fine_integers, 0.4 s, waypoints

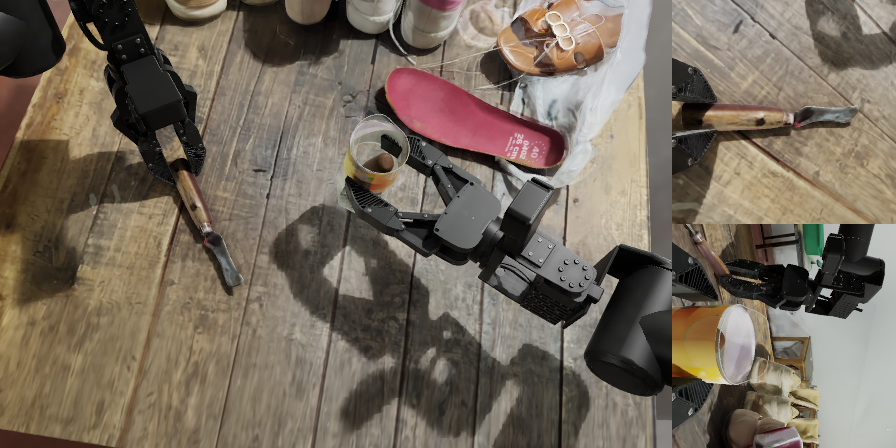R 445 -24 114, 48 86 -16, 88 -48 0, 65. L 429 208 21, -33 -24 -91, -59 81 1, 27. Camera 153 28 710, 33 -4 -94, 15 -98 9
44515,-2434,11368,-17176,-10173,-14626,6518,42860,20761,2053,8545,-25999,1747,2657

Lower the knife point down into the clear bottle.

44526,-2452,11396,-17168,-10171,-14635,6018,45936,15445,11638,4717,-28667,5578,741
